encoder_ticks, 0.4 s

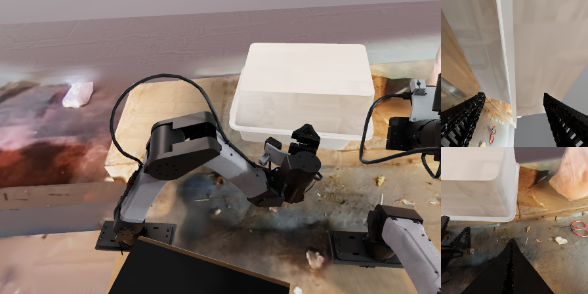R joints -8 32 53 -66 -2 -3, 175 -326 242, 70 -5 -71, -8 -100 -1, 1. L joints -79 124 66 48 -63 -97, 245 -147 141, 96 -27 -10, 8 -7 99, 93. Camera -256 -7 704, 64 12 -76, 9 -99 -9
1962,2414,2655,1294,2023,2019,1,1150,3458,2795,2590,1328,944,93

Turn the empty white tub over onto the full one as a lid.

2210,2450,2570,1371,2230,2220,2,1115,3325,2623,2625,1260,919,65
